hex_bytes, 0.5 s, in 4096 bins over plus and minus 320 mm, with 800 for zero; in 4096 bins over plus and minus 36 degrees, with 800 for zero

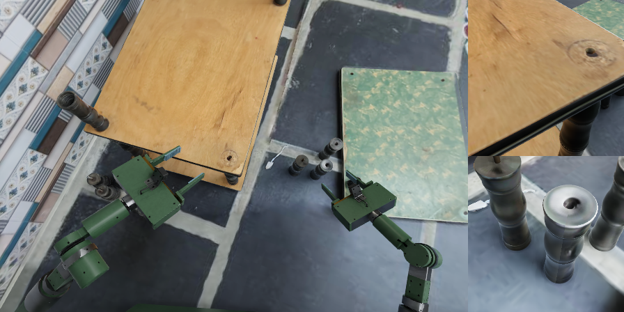R 301 809 153, -37 57 73, 89 0 45, 86. L -139 593 159, 69 34 63, 67 1 -74, 86. Base. Camera 1009, -4 96 29, 100 4 0

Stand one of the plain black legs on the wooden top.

7D185F8687F17EF7FD000800800800800800800001802800800
